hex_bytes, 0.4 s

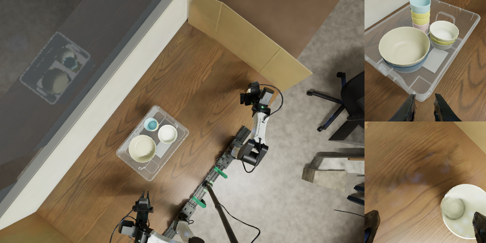R 398 1299 270, -13 80 58, 98 0 21, 90. L -195 1184 -297, 6 49 87, 100 -1 -7, 20. Camera 1443, 0 100 7, 100 0 0

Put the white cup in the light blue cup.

7AF8F888C7D080184C097800800800800800800C82
